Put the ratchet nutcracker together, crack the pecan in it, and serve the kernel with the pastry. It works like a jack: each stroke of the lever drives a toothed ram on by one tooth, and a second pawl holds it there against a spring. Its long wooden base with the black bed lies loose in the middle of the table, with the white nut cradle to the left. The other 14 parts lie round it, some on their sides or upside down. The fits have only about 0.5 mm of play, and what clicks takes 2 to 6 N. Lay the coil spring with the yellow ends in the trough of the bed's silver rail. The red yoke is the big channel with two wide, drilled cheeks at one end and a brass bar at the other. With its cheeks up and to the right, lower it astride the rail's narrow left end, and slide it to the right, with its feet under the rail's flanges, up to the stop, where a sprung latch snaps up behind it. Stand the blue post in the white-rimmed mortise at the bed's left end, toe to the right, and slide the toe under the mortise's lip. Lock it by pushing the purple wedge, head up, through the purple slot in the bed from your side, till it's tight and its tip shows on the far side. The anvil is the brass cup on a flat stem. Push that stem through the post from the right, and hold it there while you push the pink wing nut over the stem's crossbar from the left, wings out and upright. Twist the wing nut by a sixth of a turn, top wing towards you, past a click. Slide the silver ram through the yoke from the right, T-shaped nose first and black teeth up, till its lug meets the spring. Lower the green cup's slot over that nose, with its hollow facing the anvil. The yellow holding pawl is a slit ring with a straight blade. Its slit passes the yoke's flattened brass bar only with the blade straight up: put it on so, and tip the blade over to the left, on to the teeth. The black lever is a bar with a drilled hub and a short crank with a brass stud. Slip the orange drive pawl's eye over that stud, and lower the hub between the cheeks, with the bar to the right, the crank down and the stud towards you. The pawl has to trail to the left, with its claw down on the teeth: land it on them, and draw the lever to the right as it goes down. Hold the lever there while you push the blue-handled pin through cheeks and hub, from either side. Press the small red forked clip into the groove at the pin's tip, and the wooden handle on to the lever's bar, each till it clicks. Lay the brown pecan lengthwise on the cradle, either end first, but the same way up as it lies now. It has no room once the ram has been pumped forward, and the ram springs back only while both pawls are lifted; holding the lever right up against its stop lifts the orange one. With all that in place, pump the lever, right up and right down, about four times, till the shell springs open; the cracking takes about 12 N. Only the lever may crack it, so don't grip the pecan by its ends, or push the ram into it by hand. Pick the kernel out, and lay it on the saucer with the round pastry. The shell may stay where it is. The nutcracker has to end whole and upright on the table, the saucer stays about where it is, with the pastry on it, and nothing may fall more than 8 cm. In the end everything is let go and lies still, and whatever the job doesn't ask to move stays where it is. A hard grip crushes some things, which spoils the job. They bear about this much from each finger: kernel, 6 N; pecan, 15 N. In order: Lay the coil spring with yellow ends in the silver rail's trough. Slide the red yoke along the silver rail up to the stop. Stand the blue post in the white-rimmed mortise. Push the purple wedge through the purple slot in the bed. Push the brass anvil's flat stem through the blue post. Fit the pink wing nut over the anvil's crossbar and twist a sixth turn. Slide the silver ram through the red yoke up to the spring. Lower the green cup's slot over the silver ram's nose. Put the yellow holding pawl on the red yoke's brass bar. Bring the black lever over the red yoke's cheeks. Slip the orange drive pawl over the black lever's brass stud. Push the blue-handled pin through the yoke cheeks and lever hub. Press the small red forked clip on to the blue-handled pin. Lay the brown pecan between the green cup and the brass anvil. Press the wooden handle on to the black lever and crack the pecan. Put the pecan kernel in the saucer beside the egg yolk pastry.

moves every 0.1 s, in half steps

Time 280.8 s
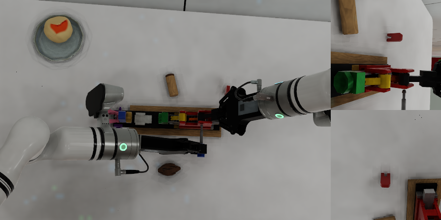C578 R526711292447585502497500400008e600613256 L519715276587550498550413499014e424651232

L500500508
L500502508
L500500508
L500500508
L501500510e497492516
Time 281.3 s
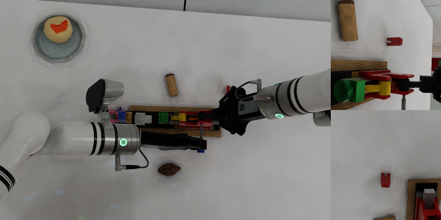C578 R526711292447585502496500400008e600613256 L519715278587550498550413499014e425650234

L501500514e497492520
L499500516
L501500512
L500498508
hold
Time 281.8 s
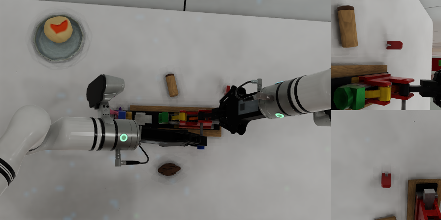C578 R526711292447585502496500400008e600613256 L519715280587550497550413498014e425649237

hold
L501500512
L501500520
L503500514
L503500512
L503500514
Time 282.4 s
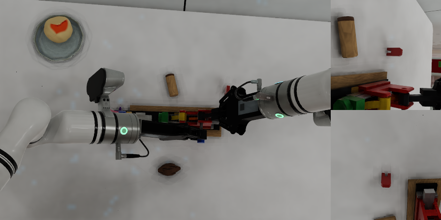C578 R526711292447585502497500400008e600613256 L519715284587550498550413499014e426649239

L503500514
L503500512
L503500512
L503500514
L502500508
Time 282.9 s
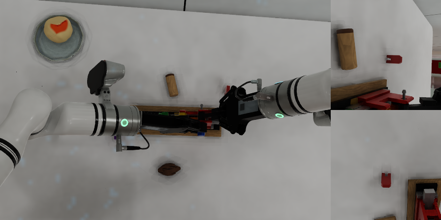C578 R526711292447585502496500400008e600613256 L520715287587550498550413499014e428648242

hold
hold
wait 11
R500500498500500500514 L500500504500498500514
R500500498500500500514 L500500504500498500506
R502502500500500500511 L500500502
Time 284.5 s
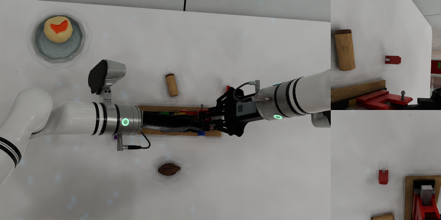C578 R525710291446584502497500400019e600613256 L520715287587549498549413499021e429648243

R508504506
R506502502
hold
hold
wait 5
R510486499 L486492501
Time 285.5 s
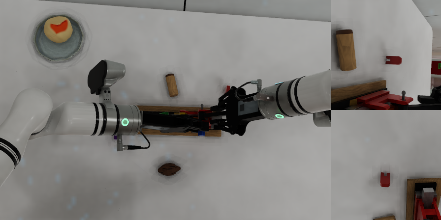C578 R526710292447585502497500400020e601612256 L520715287587550498550413499020e427647242

R518470499 L472482501
R520434505498512496495 L448460501502500508500
R517406509494522492495 L432442502505500518500
R511416519497522490500 L418454506507498524500
R509442520499522490500 L414476507507498528500
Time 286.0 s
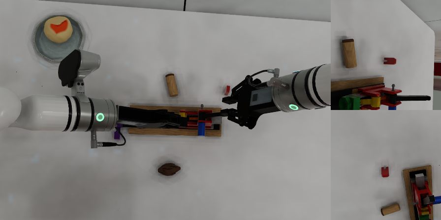C578 R529694293451587506481496402016e604597256 L506704287581559500559419498020e412640240

R507456514497520490500 L422486504507498528500
R505466516498522492500 L424492506507498528500
R505476516500524492500 L420502504507498528500e460462494
R503484510500522492500 L424504504505500526500e470468494
R501486514500520492500 L426504500503500526500
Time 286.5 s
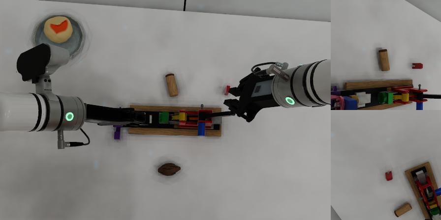C578 R530687296460591513459495409016e601586258 L488702288565575505576435497020e400629239

R501488514500522494500 L424502500505498528500
R501490512500522494500 L428504502505500526500
R503494512500522494500 L426504504505500526500
R501496514502524494500 L424502502505498528500
R501496512502522496500 L430502502505500528500
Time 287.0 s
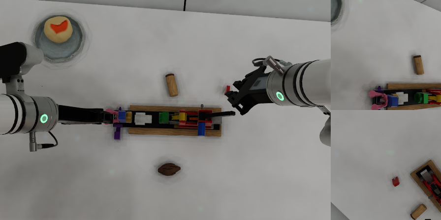C578 R531686299468593520438496421016e596579260 L470703289547588510588453496020e394620239

R499496512502520496500 L428502502505500528500
R501498512502524496500e466474510 L424500502505500528500
R498500508502520496500e467476512 L428502502505500526500
R497498510502524496500 L458502500503500514500
R499498512502532496500 L488500499
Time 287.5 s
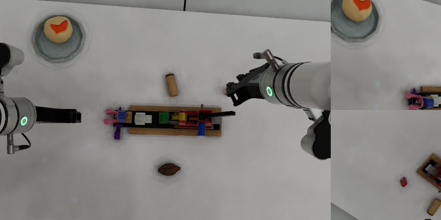C578 R532686302477593528420498440016e589574262 L457703289531594514595470495020e391614239

R501500512504532496500
R503502514506534496500
R503506512506534496500
R501508512506532496500
R501512512508532498500
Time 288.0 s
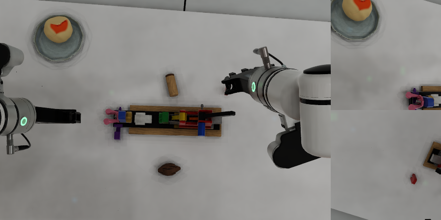C578 R534686306491592538404502471016e581576266 L456703289531594513595470495020e391614239

R501516512508534500500
R501532510508534500500
R499544512510534501500
R498562504508524502500
R500574500506516500500
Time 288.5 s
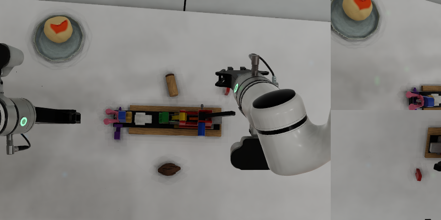C578 R534696310501588547400501501016e574587271 L456703289530594513595470495020e391614239

R502576498504514500500
R500552496500508500500
R500542494500506500500
R500540498502506500500
R500542494500504500500
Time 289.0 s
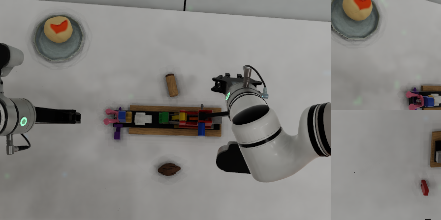C578 R535708311505587549400501509016e570599271 L456703289530594513595470495020e391614239

R500534496500504500500
R500528498e486518499
R498522496500502500500
R498516498
R498516498500502500500
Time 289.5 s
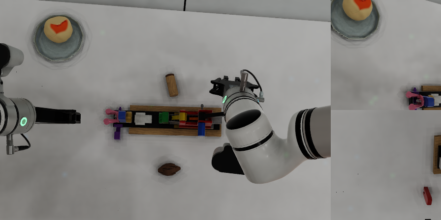C578 R535713311506587549401500512016e568603271 L456703289530594513595470495020e391614239

R502518498
R498518496500502500500
R500514496
R500508496
R500504498
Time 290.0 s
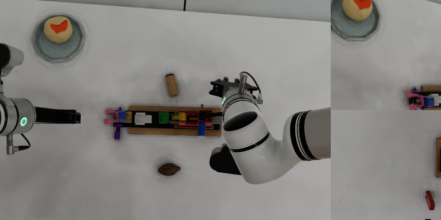C578 R535716311507587549401500513016e567606271 L456703289530594513595470495020e391614239

hold
R500502498
R500502498
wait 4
R500514496
R500526492
R497528488
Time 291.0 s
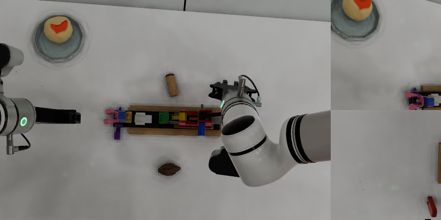C578 R535719310507587549401500513016e566608270 L456703289530594513595470495020e391614239

R498522492
R498516500
R500514504
R500514506
R500510502
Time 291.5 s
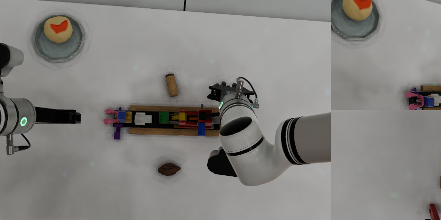C578 R535723311507587549401500513016e565611270 L456703289530594513595470495020e391614239

R500508502
R500510504
R502508502
R500504498
R500502498500500500493
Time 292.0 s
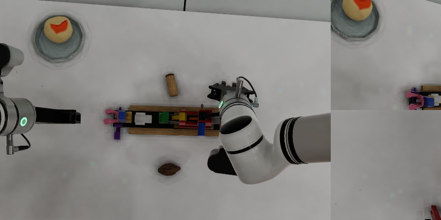C578 R535724311507587549401500513014e565612269 L456703289531594513595470495020e391614239

R500502500500500500493
R500502500500500500489
R500500500500500500491
R500500500500500500494
R500500500500500500495
R500500500500500500495
hold
R500502500
hold
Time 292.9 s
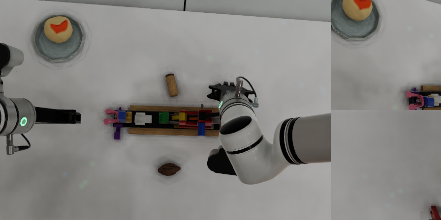C578 R535724311507587549401500513006e565612269 L456703289531594513595470495020e391614239

hold
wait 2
R500480498 L519506489502514504500
R500456498 L541510478504528506500
R496432506500492500494 L549510477504532504500
R498422508498486498494 L541508482504528504500
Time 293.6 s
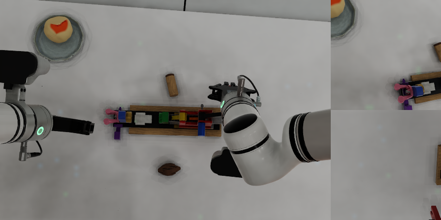C578 R534716309505588548400501509006e567605271 L463705285530595510594473478020e394616242

R498424508498488498494 L535508484504524504500
R492424506496482498494 L541508482506526504500
R490424501494472496494 L545510478506530504500
R494444504496482498494 L533506484502522502500
R492462504496482500494 L535508486502524504500
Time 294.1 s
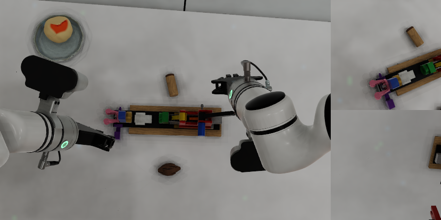C578 R533701308499590543401504490006e571588271 L472707280528596507587477457020e399619248

R486468497492470498494 L541512480504530506500
R488472495492466498494 L555510473506536502500
R488476497494468500494 L555510475506536502500
R488486495494468500494 L555512473504536502500
R488488495494468502494 L555512475504536502500
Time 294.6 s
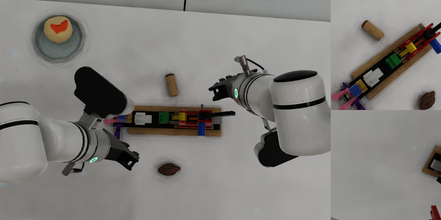C578 R529697306488593534409503458006e575580269 L485710273527596502571482432020e407622255

R488492495496468502494 L553512475504536502500
R488494497496468502494 L555512475506536502500
R488494495496466502494 L533506484504520502500
R488494497496468504494 L514500495502506500500
R488496495498468506494
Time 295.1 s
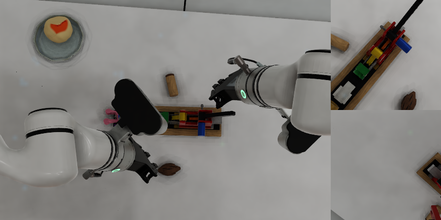C578 R526696303477594525429501430006e578579268 L493712269526596500557484419020e415624260

R488498493498470506494e526510495
R488498493498470506494e530518494
R488496495498470508494
R492500492498470508494
R495504490498472506494
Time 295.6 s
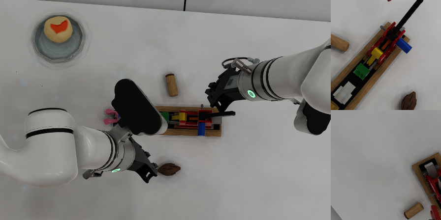C578 R522696301465593515455498411006e586585266 L493712269526596500557485419020e415624260

R491506488500470508494
R487508487500468508494
R489514485501470510494
R487516485503470510494
R491526486500474508494
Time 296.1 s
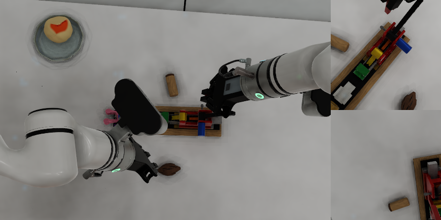C578 R520699298455589506485499401006e592596264 L493712270526596500557485419020e415624260

R491528490500480508494
R493526490500486506494
R493520490500488506494
R494516496500494504494
R498516496
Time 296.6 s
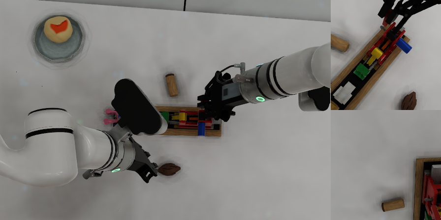C578 R518704297451587502495500400006e592605263 L493712270526596500557485419020e415624260

R498514498
R500514502500498500494
R500514500
R498508498
hold
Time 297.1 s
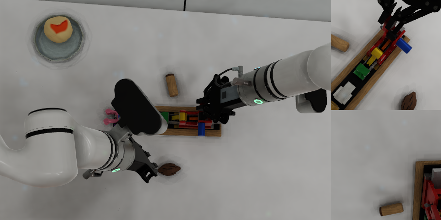C578 R518707296451587501496499400006e591608263 L493712270526596500557485419020e415624260

hold
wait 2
R498502502
R496504502
R498506500
R500506500
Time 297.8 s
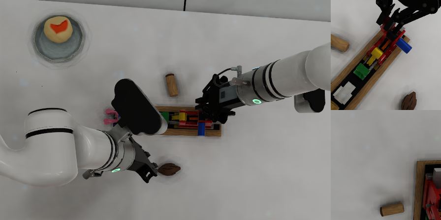C578 R518708297451587501496500400006e591608263 L493712270526596500557485419020e415624260

R500508498
R500510498
R502512498
R502514498
R502510498
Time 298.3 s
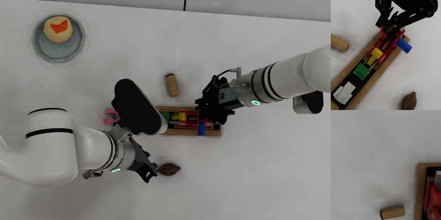C578 R518710297451587502496500400006e591610263 L493712270526596500557485419020e415624260

R500504498
hold
hold
R500508500
R500512500
R500508498
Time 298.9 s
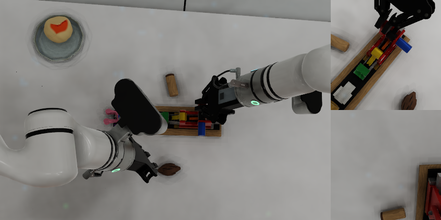C578 R518711297451587502496500400006e590611263 L493712270526596500557485419020e415624260

R500504498
R500504498
R500504498
R500504498
R500504498
R500504498
R500504498
R500504498
R500504498
R500504498
R500504498
R500504498
R500502498
R500500500
R500500500500500500514
R500500500500500500508
R500502500500500500505
hold
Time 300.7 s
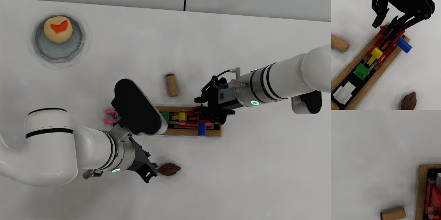C578 R518711297451587501496500400014e590611263 L493712270526596500557485419020e415624260

hold
hold
hold
hold
hold
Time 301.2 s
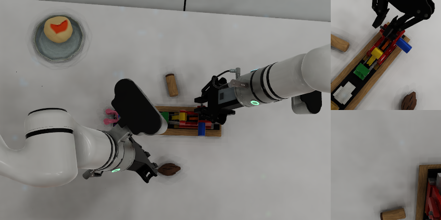C578 R518711297451587501496500400014e590611263 L493712270526596500557485419020e415624260

hold
hold
hold
hold
hold
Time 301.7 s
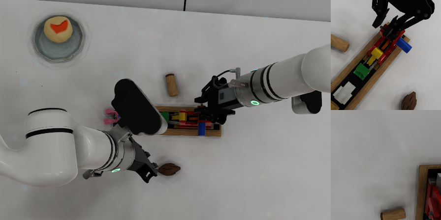C578 R518711297451587502496500400014e590611263 L493712270526596500557485419020e415624260

hold
hold
hold
hold
R504492500 L492508496504512496515
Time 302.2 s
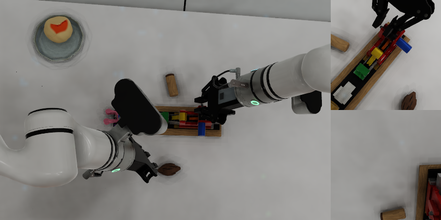C578 R518711297451587501496500400014e590611263 L493712269527596500555485418022e414624260

R508486500 L486514493509522489515
R516474501 L480518491509524487511
R518466501 L482516493511524485500
R514476503 L488510497506510492500
R506490504 L486512495506510494500
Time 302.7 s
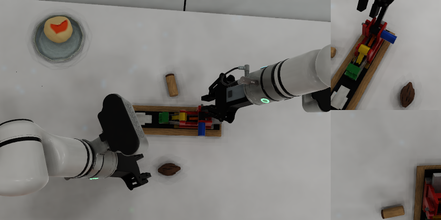C578 R521707297451587502496500400014e593607262 L490716268537593502536488407034e406623253

R500496500 L488514495511522489500
L480518493511520489500
L484512497509514489500
L488510497508514492500
L490510497508512492500
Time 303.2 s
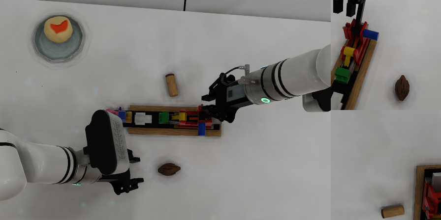C578 R521706297451587502496500400014e593607262 L487719266545589504517495402034e400621249

L490508497508510492500
L488510497508510494500
L490508499508508496500
L496504500
hold
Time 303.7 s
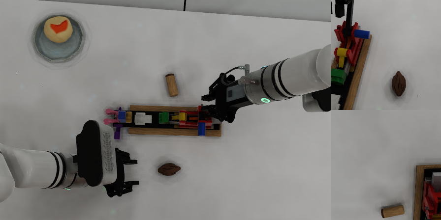C578 R521706297451587502496500400014e593607262 L485721265549587505510500401034e399620247

hold
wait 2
L530504504
L556508507
L564506503
L552508501
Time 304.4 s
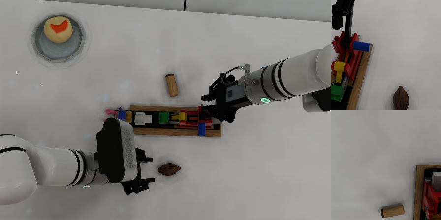C578 R521706297451587502496500400014e593607262 L494722266549587506511500401034e404626249

L544510502
L538508502
L532506500
L518504501
L512508499
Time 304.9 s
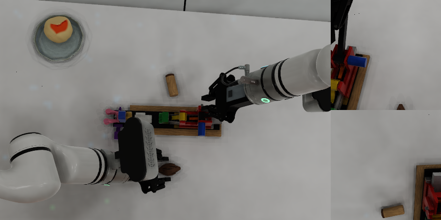C578 R521706297451587502496500400014e593607262 L501724267549587506511500401034e409630250

L508512500
L510512499
L510510499
L510510499
L510510499
